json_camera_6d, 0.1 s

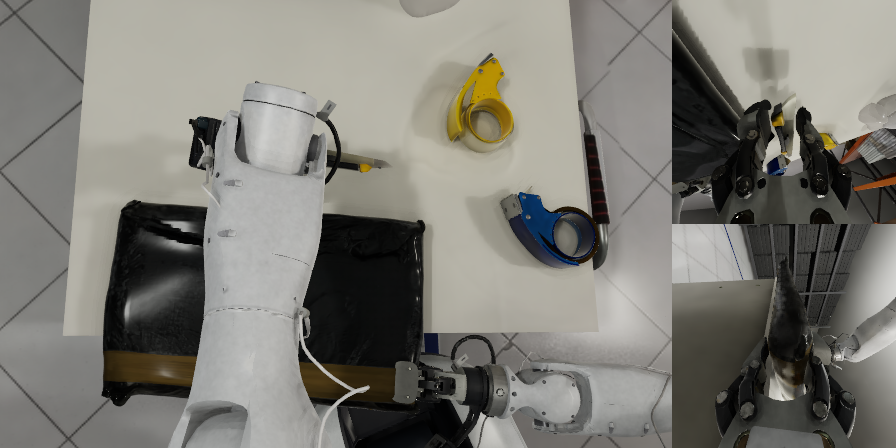R 80 237 816, -99 -10 -5, 7 -18 -98, 45. L -67 -105 795, -2 -8 100, 19 -98 -7, 31. Camera 864, 7 -18 -98
{"right": {"position": [0.080, 0.237, 0.816], "rotation": [-0.090, 0.978, -0.188, 0.073, -0.182, -0.981], "gripper": 0.045}, "left": {"position": [-0.067, -0.105, 0.795], "rotation": [-0.981, -0.190, -0.035, 0.192, -0.979, -0.071], "gripper": 0.031}}

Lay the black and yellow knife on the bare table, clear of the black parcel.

{"right": {"position": [0.080, 0.237, 0.816], "rotation": [-0.090, 0.978, -0.188, 0.073, -0.182, -0.981], "gripper": 0.000}, "left": {"position": [-0.062, -0.110, 0.821], "rotation": [-0.988, -0.148, -0.049, 0.151, -0.985, -0.081], "gripper": 0.000}}
